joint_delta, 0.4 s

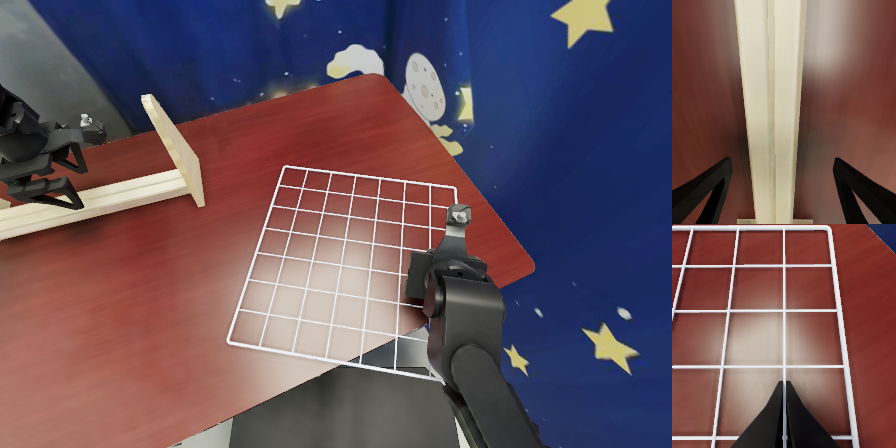R joints 13 3 26 -119 14 -33 69, 419 -139 13, 64 -11 -76, -17 -99 0, 2. L joints 55 -60 -60 63 53 -70 -63, 536 461 71, 1 -4 -100, -95 -32 0, 79. Torso joints 100. Base. Camera 219 24 476, 51 -1 -86, -1 -100 0

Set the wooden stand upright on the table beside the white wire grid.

R500500500500500500500498 L509514500471477480515501
